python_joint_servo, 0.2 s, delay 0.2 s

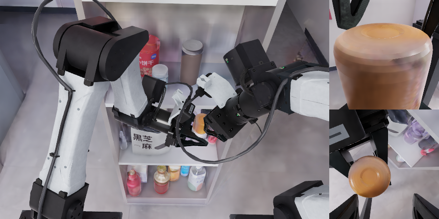R joints 26 65 37 -36 -6 -20, 227 -92 -210, 36 28 -89, 72 -69 7, 55. L joints -26 128 44 37 80 45, 231 -75 -276, -32 -94 -12, -95 32 2, 34. Camera -156 36 283, 65 -1 -76, 1 -100 2
right.servo_j([0.449, 1.126, 0.643, -0.620, -0.099, -0.347])
right.gripper.move(0.055)
left.servo_j([-0.446, 2.229, 0.762, 0.644, 1.403, 0.793])
left.gripper.move(0.034)

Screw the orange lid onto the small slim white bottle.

right.servo_j([0.067, 0.859, 0.643, -0.803, -0.212, -0.423])
right.gripper.move(0.054)
left.servo_j([-0.434, 2.237, 0.763, 0.705, 1.409, 0.740])
left.gripper.move(0.019)
